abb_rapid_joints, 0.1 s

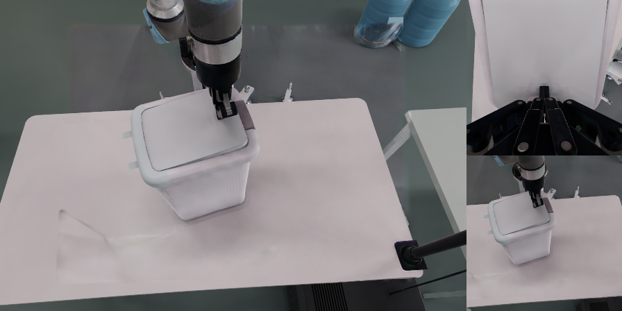R joints 135 -99 -76 -96 90 93, 482 301 366, 0 0 -100, -74 -68 0, 1. Camera 795 474 858, -42 -20 -89, -42 91 -1
MoveAbsJ [135.2,-98.5,-75.6,-96.1,89.9,93.1], vmax, fine, tool0;
g_MoveTo 0.8;

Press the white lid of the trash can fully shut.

MoveAbsJ [135.5,-98.4,-77.7,-94.3,90.1,93.3], vmax, fine, tool0;
g_MoveTo 0.0;
